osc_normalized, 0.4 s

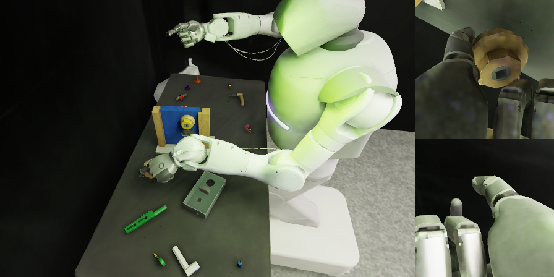R 560 -269 422, 50 84 23, -72 25 65, 28, tips -51 -72 199, -47 -106 197, -29 -73 101, -9 -76 96, 11 -84 87. L 602 164 55, 33 -33 -88, 67 74 -3, 75, tips -56 54 199, -56 146 197, -23 80 98, -2 81 92, 15 86 84. Camera 364 727 826, 4 -70 -72, -100 -5 0

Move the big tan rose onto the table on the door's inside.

[0.000, 0.000, 0.000, 0.000, 0.000, 0.000, 0.35, 0.000, 0.000, 0.000, 0.000, 0.000, 0.000, 0.000, 0.000, 0.000, 0.000, 0.000, 0.000, 0.000, 0.000, 0.000, 0.002, -0.002, 0.069, 0.000, 0.000, 0.000, 0.34, 0.000, 0.000, 0.000, 0.000, 0.000, 0.000, 0.000, 0.000, 0.000, 0.000, 0.000, 0.000, 0.000, 0.000, 0.000]
